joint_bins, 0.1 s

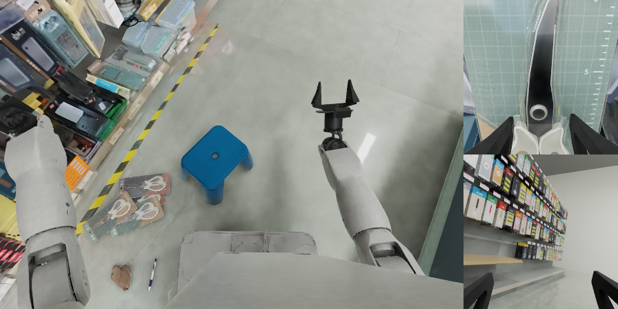R joints -3 -13 8 66 0 54 -8, 642 -271 526, 84 8 54, 0 -99 14, 89. L joints 3 26 23 -73 32 10 -36, 533 794 534, 43 86 -27, 89 -45 0, 50. Torso joints -614. Base. Camera 164 61 1156, 34 0 -94, 1 -100 0

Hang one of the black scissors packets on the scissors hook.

128 128 128 128 128 128 128 252 129 128 128 130 128 128 129 102 128 128 128 128
